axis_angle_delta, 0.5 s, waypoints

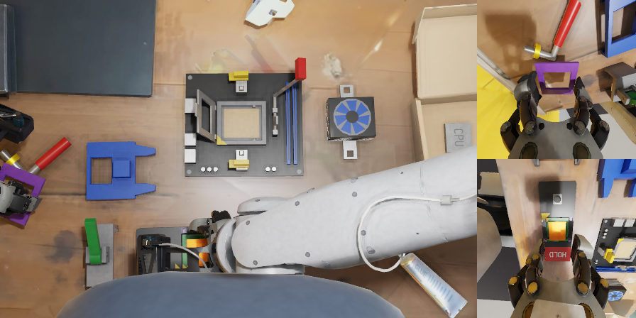R 213 43 79, -3 34 -94, 100 9 1, 54. L 280 344 59, 8 -2 -100, -31 -95 0, 67. Camera 197 -6 1036, 16 1 -99, 6 -100 0

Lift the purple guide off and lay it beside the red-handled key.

right position: -0.1 0.1 0.1; rotation: 0.53 0.38 -0.76 0.3; gripper: 5.3
left position: -3.5 1.6 -4.5; rotation: 0.00 0.47 -0.88 2.2; gripper: 5.8
